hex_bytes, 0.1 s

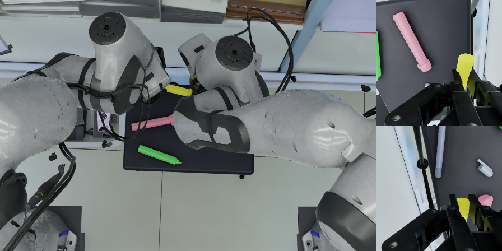R -3 1331 337, -21 98 3, -19 -1 -98, 21. L -81 1310 353, 23 97 -4, 19 0 98, 17. Camera 1145, -1 98 19, 100 1 0

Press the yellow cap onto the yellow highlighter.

808801800800800800FEE800800800800800800FF4
